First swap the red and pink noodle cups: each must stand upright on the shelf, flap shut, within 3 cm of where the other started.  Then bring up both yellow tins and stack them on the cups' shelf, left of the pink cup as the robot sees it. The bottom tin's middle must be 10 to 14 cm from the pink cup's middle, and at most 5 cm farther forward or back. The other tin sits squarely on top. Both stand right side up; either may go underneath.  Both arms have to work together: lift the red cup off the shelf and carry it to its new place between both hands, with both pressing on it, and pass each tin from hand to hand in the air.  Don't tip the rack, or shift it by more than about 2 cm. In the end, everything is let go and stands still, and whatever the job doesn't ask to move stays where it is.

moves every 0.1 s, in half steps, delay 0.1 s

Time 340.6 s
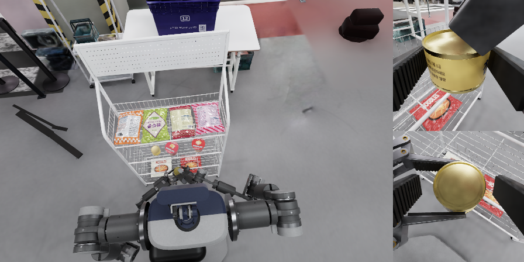C561 R464872372458577548576500565072e579815316 L464880377571518568569500428061e389820249

R527452469 L434486477500494502490
R518468478 L423474470500492502504
R511484489 L430440475500490500500
R502496496e509494515 L445410484498490500500
Re506494519 L468390495500490500490
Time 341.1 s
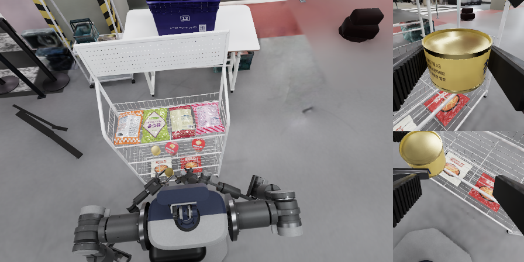C561 R468864367458577548576501565072e583816315 L447867373565519574575499434061e379816239

L482386502502488502490
L482388518502486500504
L475396530500486500500
L464416555502482500500
Re506492519 L452434575502478502490
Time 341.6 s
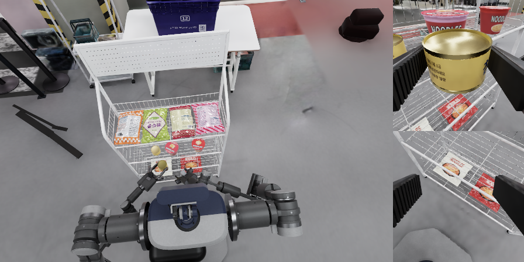C561 R468864367458577549575500566072e584815317 L440842379553520582584500446061e370812234

Re506492523 L448460591502478500490
L452482594504480500504
L455496590500480498500
L468500577500484498500
L478502558502490500490
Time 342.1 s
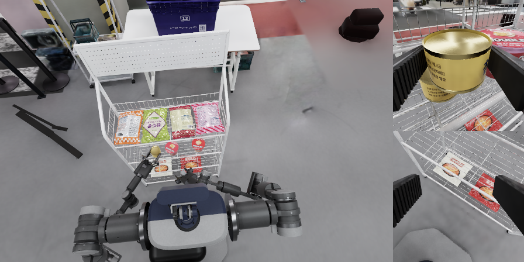C561 R468864367458576549575500566072e584814319 L427838402537520591593500462061e371815245

Re506492521 L486502541502492500490
Re506492519 L492500521500496500504
L499498506
L500498500500500500490
hold
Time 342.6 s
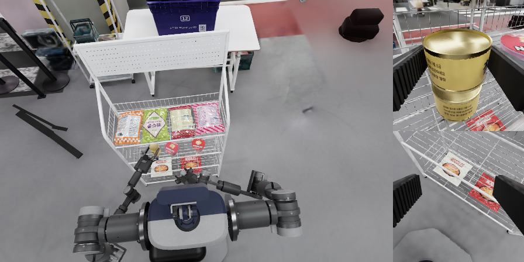C561 R468864367458577549575500566072e584813321 L425838407534519592594500466061e374817250

L500500500500500500504
hold
hold
L500500500500500500490
hold
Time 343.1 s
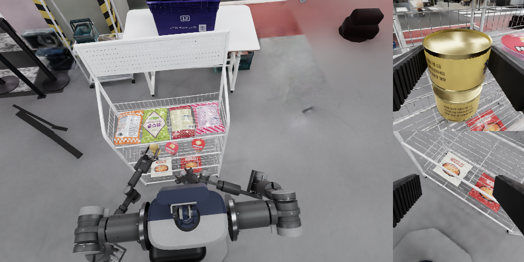C561 R468864367458577549575500566072e584813321 L425838407534519592594500466061e375818250

L500510502500500500504
L498520502
L498524502
L498524502500500500490
L498514502
